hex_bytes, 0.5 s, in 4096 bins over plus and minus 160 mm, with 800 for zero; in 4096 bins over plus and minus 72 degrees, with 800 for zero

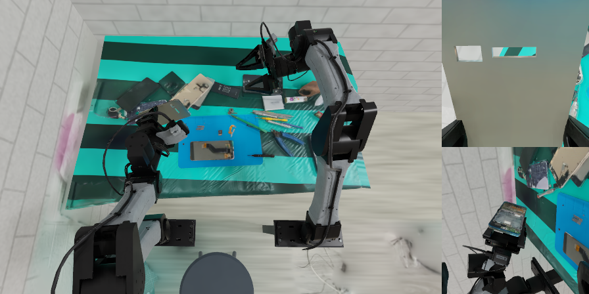R 75 622 411, -94 34 -9, 34 94 -8, 98. L -177 695 314, 11 31 94, 49 81 -32, 72. Camera 824, 1 95 30, 100 -1 0

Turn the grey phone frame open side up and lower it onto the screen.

8007FD7FC7FF8017FF000C019E9A7E8DA8798C4628
